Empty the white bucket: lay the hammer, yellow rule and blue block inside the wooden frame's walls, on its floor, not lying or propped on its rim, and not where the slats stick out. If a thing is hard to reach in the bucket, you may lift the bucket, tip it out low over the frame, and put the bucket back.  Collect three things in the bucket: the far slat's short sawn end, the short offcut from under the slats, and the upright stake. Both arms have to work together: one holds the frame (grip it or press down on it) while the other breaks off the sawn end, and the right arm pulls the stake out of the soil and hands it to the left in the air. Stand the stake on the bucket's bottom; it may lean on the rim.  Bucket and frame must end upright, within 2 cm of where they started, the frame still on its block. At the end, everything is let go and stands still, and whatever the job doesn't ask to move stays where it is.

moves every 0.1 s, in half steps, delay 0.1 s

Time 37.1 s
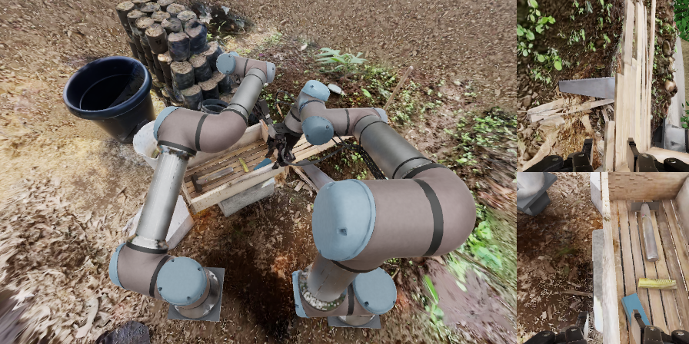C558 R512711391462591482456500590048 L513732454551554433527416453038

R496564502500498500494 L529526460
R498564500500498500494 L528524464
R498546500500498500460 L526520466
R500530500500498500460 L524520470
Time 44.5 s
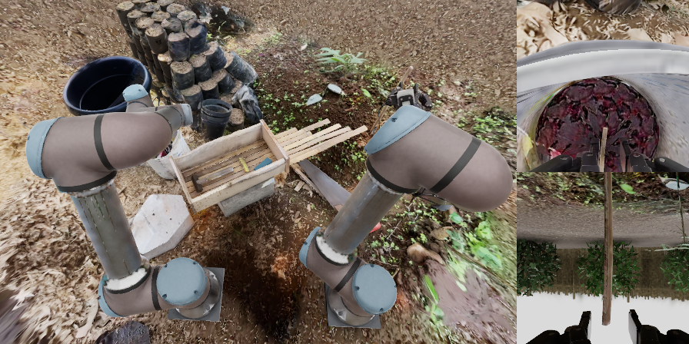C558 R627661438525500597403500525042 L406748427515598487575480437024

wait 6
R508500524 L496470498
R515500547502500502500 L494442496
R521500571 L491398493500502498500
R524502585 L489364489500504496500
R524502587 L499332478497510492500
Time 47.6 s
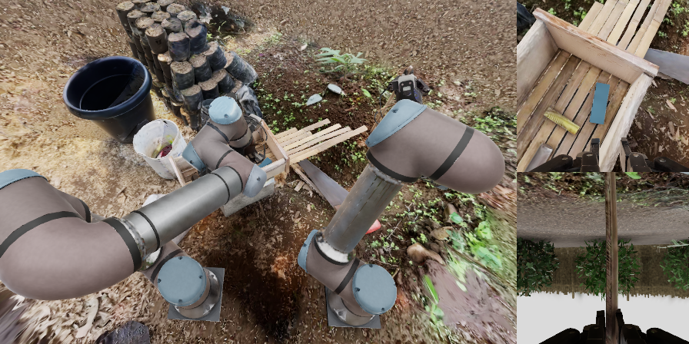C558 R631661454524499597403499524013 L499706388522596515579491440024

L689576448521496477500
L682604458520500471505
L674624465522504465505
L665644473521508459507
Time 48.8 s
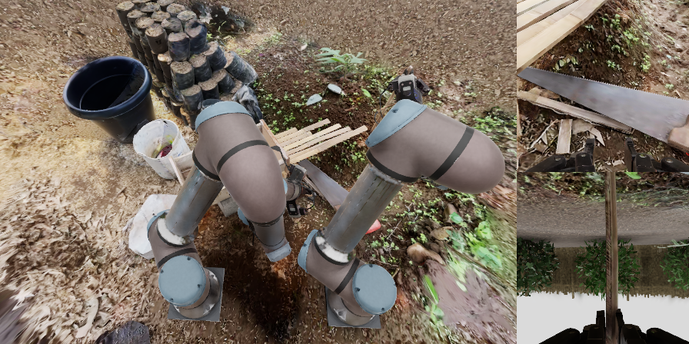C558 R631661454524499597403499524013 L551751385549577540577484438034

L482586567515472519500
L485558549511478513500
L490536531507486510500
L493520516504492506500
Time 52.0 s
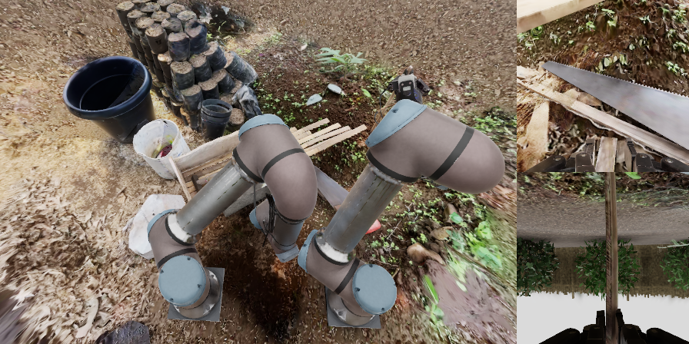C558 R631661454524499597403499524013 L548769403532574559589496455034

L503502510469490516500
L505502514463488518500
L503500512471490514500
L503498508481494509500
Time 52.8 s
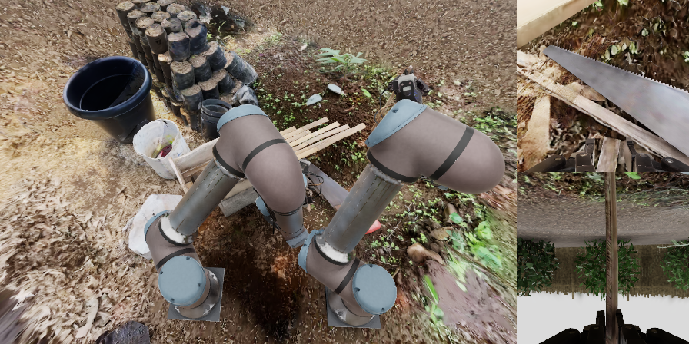C558 R631661454524499597403499524013 L548770404522586547592498461034

hold
hold
hold
hold
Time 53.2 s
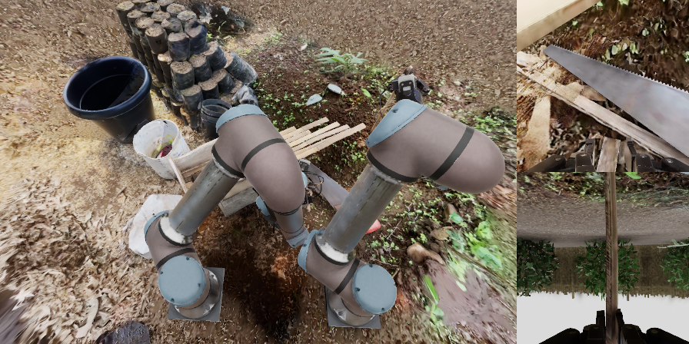C558 R631661454524499597403499524013 L548769404522586546592498461034

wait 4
L500502500500498500506
L500502500500498502506
L500502500500496502506
L500504500500494504506
L500504500
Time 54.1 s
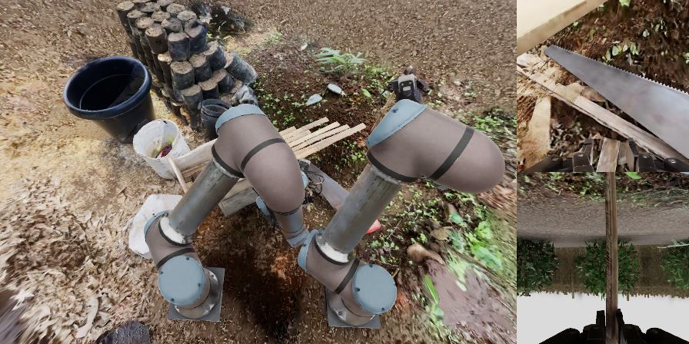C558 R631661454524499597403499524013 L548769404521586546593498462039

L502506502
L502506502
L502506502
L500508502
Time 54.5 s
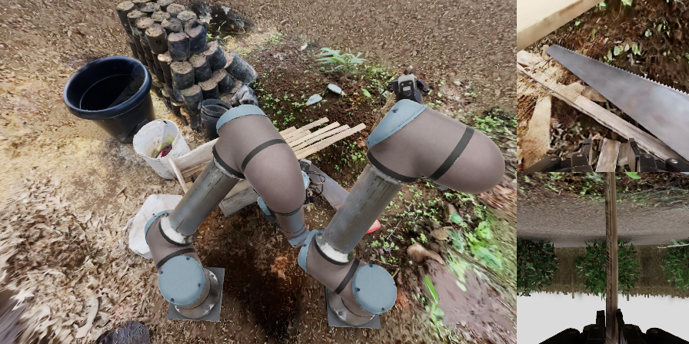C558 R631661454524499597403499524013 L549769405520586547593499464040

L500510502
L500510502
L500510504
L500510504
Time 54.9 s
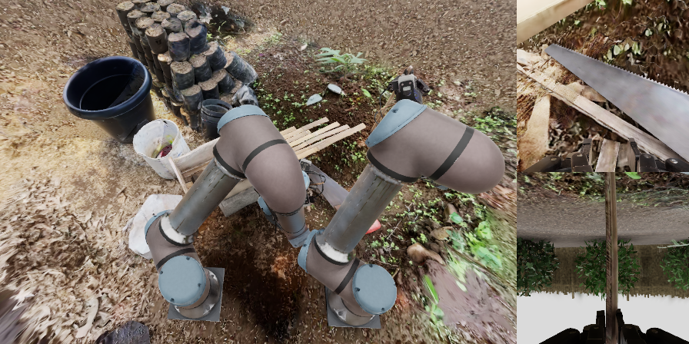C558 R631661454524499597403499524013 L549770405519586547593499464040

L500510504
L500510504
L500508504
L500510504
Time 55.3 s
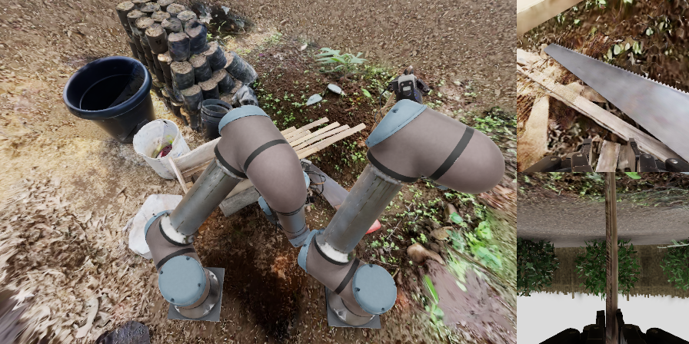C558 R631661454524499597403499524013 L549771405519586547593499464040

L500510502
L500510502
L500510502
L500510502
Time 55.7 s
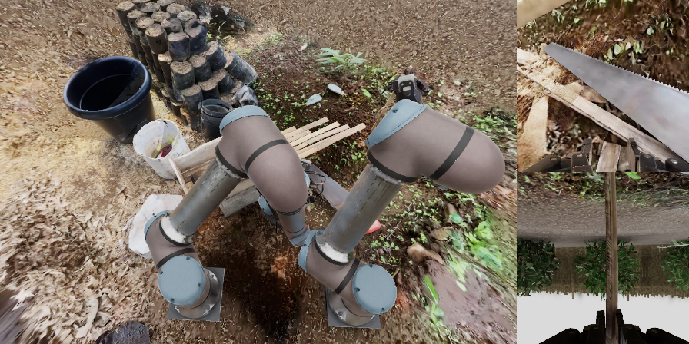C558 R631661454524499597403499524013 L549772406519586547593499464040

L500508502
L500510502
L500500500
L500500500
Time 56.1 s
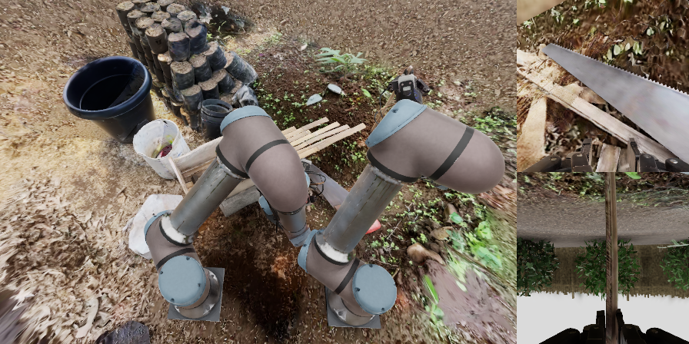C558 R631661454524499597403499524013 L550772406520586547593498464040

hold
hold
hold
hold
hold
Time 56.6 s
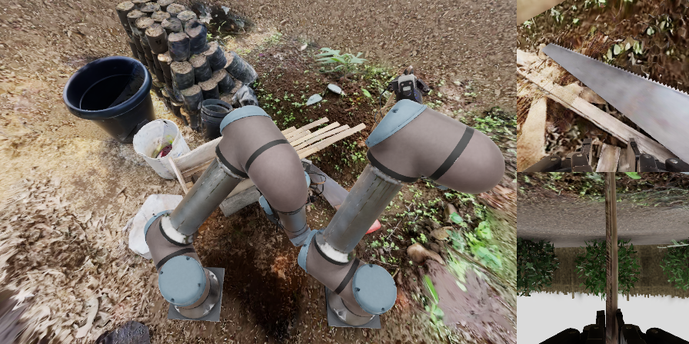C558 R631661454524499597403499524013 L550772406519586547593499464040

L496502496500500500460
L494504494500500500460
L494504494500500500460
L494506494
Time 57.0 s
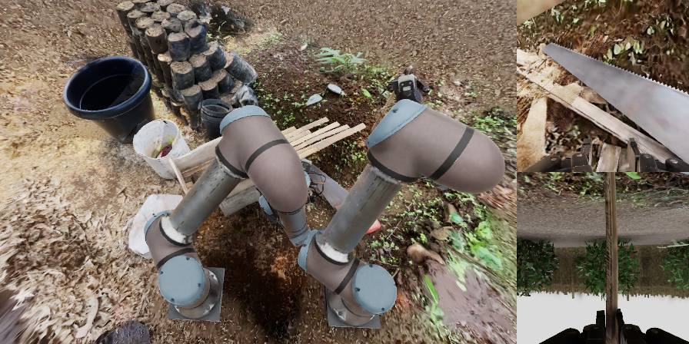C558 R631661454524499597403499524013 L549772406519586547593499464035

L496504496500502500470
L496504496500500500480
L496504496500500500480
L496504498500500500480
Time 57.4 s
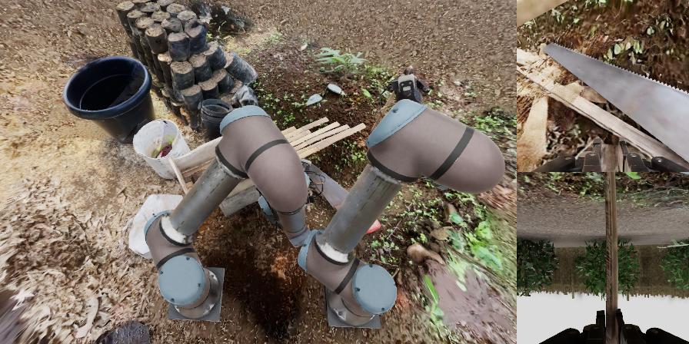C558 R631661454524499597403499524013 L549772406520586547593499464020

L496504498
L498504498
L498504498
L498504498
L498504498
L498504498
L498504498
L505496486492504501490
L512486475482508499490
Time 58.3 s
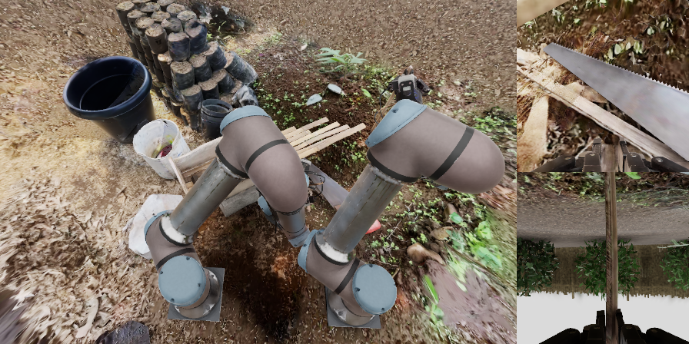C558 R631661454524499597403499524013 L549772406520586547593498464020

L519474461472514498490
L527462450466516498490
L538446439456522495490
L547434427447524493490
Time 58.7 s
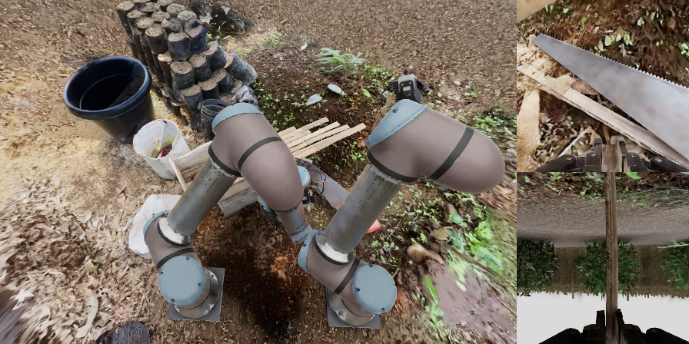C558 R631661454524499597403499524013 L551770401522590537591495460018

L553426416441528494490
L554420410437530492490
L549426421443526494490
L542434431451522493490
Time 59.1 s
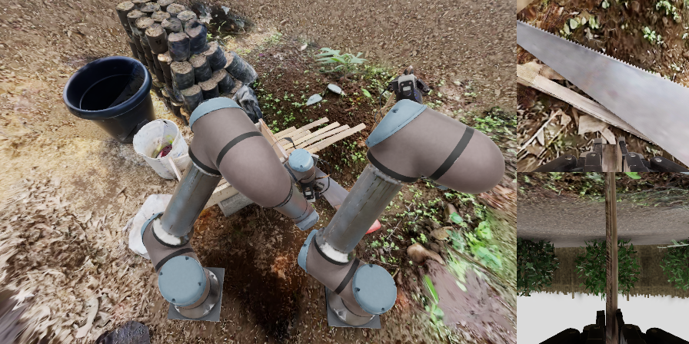C558 R631661454524499597403499524012 L557763392527596513586482453018

L529452454468516496490
L518468473480510497490
L511480485490506499490
L506488494
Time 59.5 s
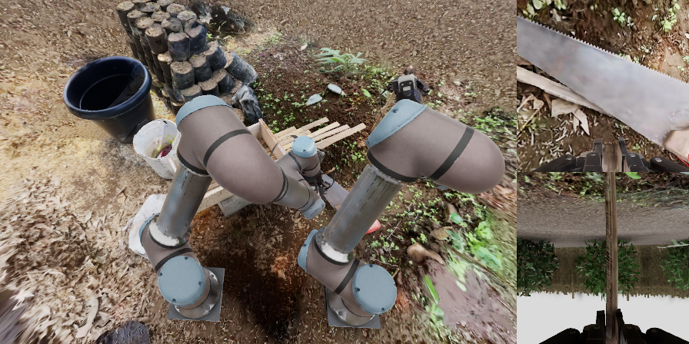C558 R631661454524499597403499524012 L560757385528596495582473450018

L504492498
L502492502
L502494502
L502494502
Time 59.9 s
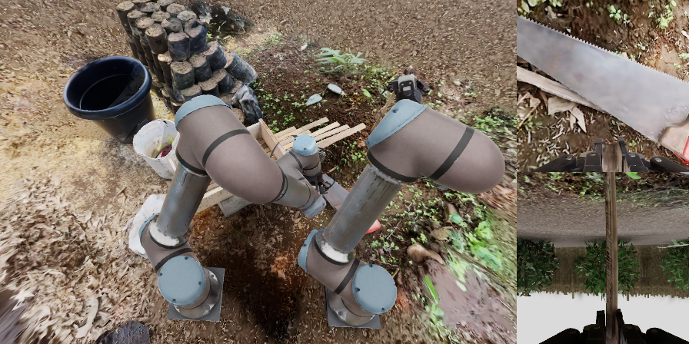C558 R631661454524499597403499524012 L561756384528596493582472449018

L502496502
L502496502
L502496502
L502496502
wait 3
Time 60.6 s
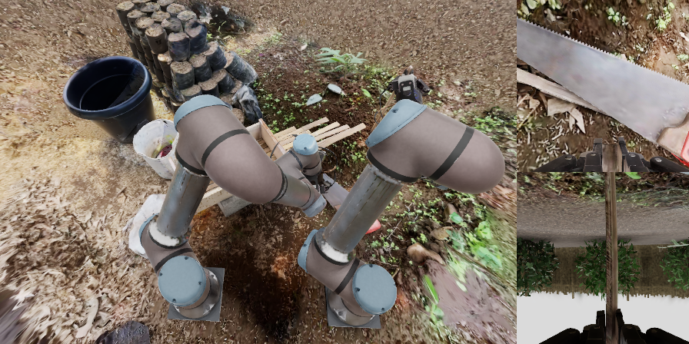C558 R631661454524499597403499524012 L561755385529596494582472449018

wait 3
R500484498 L500476506498504502490
R500466496 L501450514498508504490
R500450494 L500404524497514508490
R497434492 L496366532497518512490
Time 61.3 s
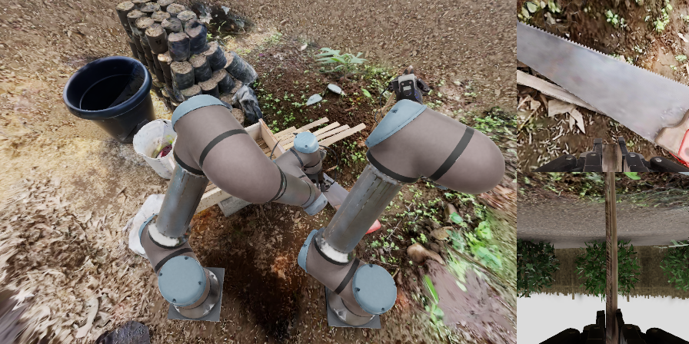C558 R631660454524499597403498524012 L561753385528596493581472448018

R497424492 L479338539499518512490
R499426492 L463320541501516512490
R499424492 L432318540507510510490
R499422490 L410322538510504507490
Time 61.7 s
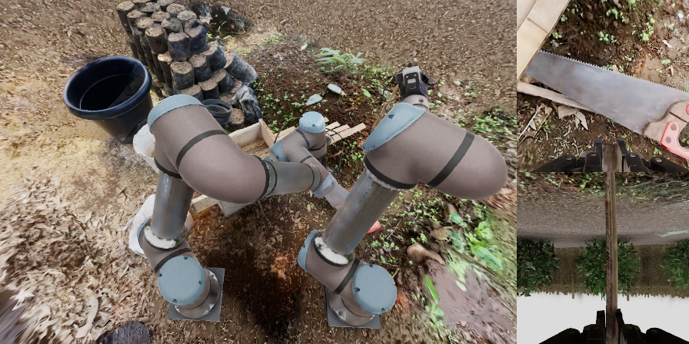C558 R631652453524499597403498524012 L559735390523597490579476443018

R499406488 L380332534516496503490
R497390486 L358340529520488501490
R497386486 L335354527522482499490
R497388486 L321366526522480497490
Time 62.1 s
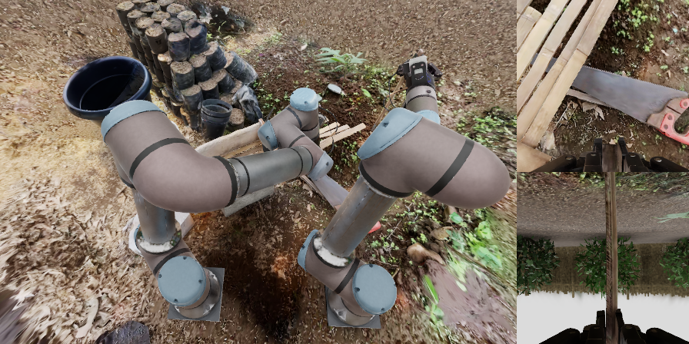C558 R631642452524499597403498524012 L547714394521598496579481442018

R499414488 L309386528518478497490
R499442492 L303400529514478497490
R500464494 L298422533508478499490
R500480496 L294438535504478500490
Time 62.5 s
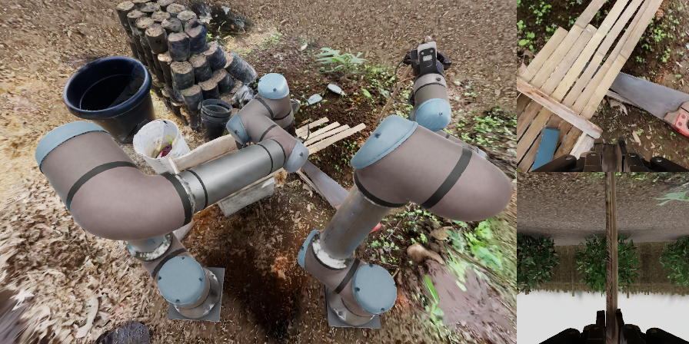C558 R631632451524499597403498524012 L525699398523597506584484448018

R500488498 L288460540496480502490
R500492498 L282478542492480503490
R500492498 L279494546486482503490
R500494498 L277504551482482503490
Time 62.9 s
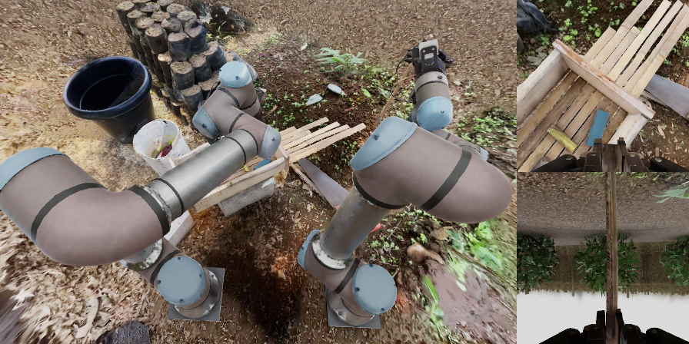C558 R631631450524499597403498524012 L499694403521597507588484456018

R500494498 L275512553480482503490
R500494498 L275520553478484505490
R500494498 L273522553478484505490
R500494498 L273522553478484503490
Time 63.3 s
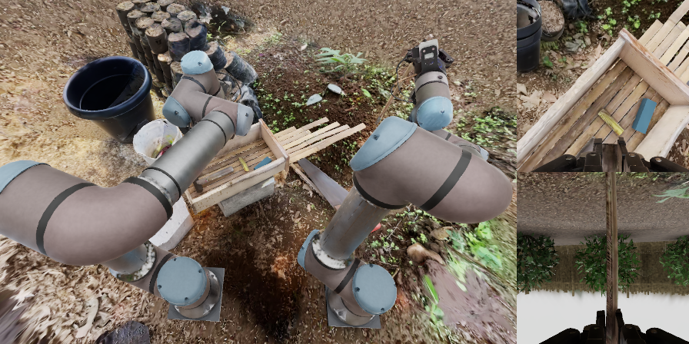C558 R631630450524499597403498524012 L472694409519598502592483464018

R500494498 L273524553478482503490
R500496498 L273524553478482503490
L273524553478482503490
L273526553478484503490
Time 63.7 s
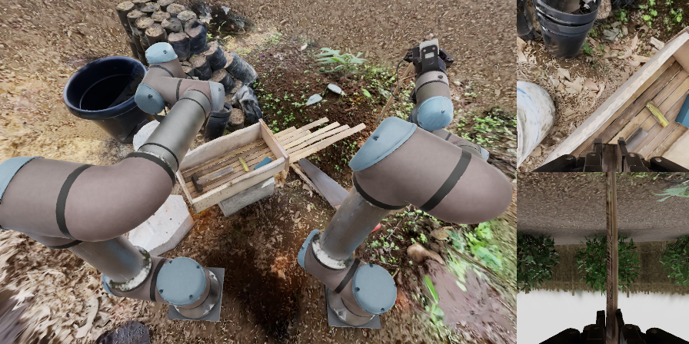C558 R631630450524499597403499524012 L445697416518598494594481472018

L287542550480486503490
L301558547482490503490
L332594541490496501490
L360624537496500500490
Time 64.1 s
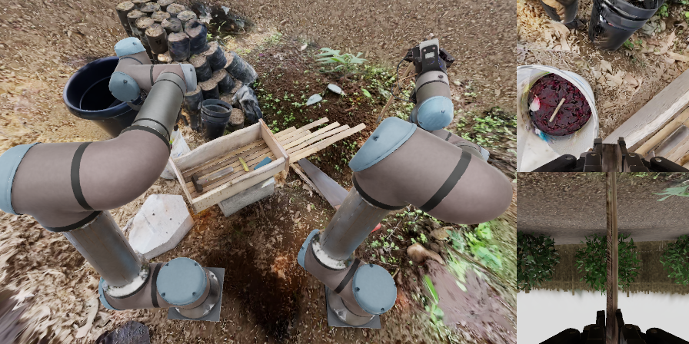C558 R631629450524499597403499524012 L420701423517598487596481479018

L396660529504506498490
L423686525510512495490
L451686517510512495490
L471676512510512495490
